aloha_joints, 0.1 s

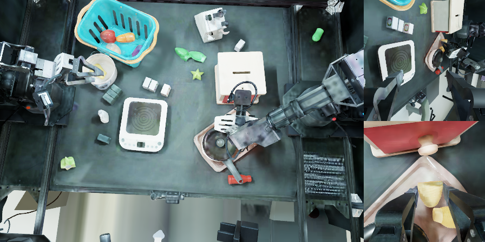R joints 26 9 33 -20 72 130, -51 -215 44, 47 -20 -86, -9 -98 18, 33. L joints 0 -61 60 1 38 90, 5 229 235, -2 -79 -61, -3 -61 79, 62. Camera -269 -26 942, 22 1 -98, 5 -100 0
[-0.008, -1.057, 1.040, 0.014, 0.669, 1.571, 1.00, 0.457, 0.165, 0.568, -0.353, 1.262, 2.274, 0.53]

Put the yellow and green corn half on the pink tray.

[-0.008, -1.057, 1.040, 0.014, 0.669, 1.571, 1.00, 0.477, 0.163, 0.589, -0.358, 1.239, 2.288, 0.47]
